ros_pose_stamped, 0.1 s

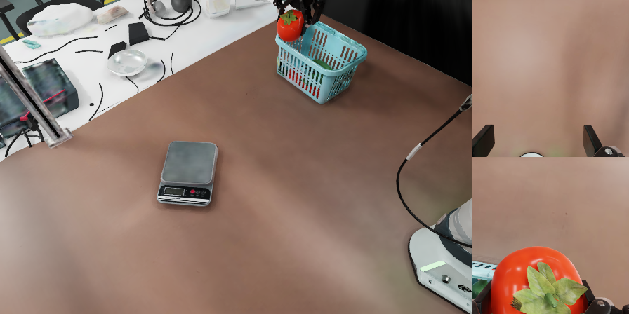R 674 -689 235, 8 14 -99, 98 15 10, 80. L 503 548 469, -9 -4 -100, 19 -98 2, 88. Camera 149 -3 739, 44 -39 -81, -67 -75 -1
right_pose: {position: {x: 0.6737, y: -0.6895, z: 0.2349}, orientation: {x: -0.647, y: -0.758, z: -0.077, w: 0.014}}
right_gripper: {position: 0.0799}
left_pose: {position: {x: 0.5035, y: 0.5475, z: 0.4686}, orientation: {x: 0.994, y: 0.095, z: -0.045, w: 0.014}}
left_gripper: {position: 0.0884}

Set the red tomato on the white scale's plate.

right_pose: {position: {x: 0.6574, y: -0.6499, z: 0.2381}, orientation: {x: -0.634, y: -0.771, z: -0.056, w: 0.007}}
right_gripper: {position: 0.0392}
